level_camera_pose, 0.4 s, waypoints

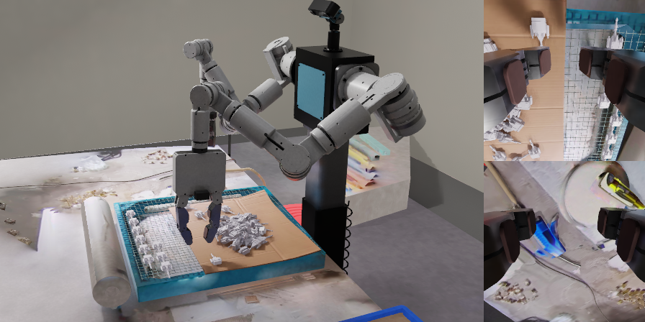R -159 765 2258, -2 100 -1, -36 -2 -93, 101. L -136 798 1475, -3 100 -9, -94 -6 -32, 49. Camera 928, 0 34 94, 100 0 0
R460691814498600499464498407101 L466699619497600491406494468049

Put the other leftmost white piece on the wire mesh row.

L481704610506599484406500466049
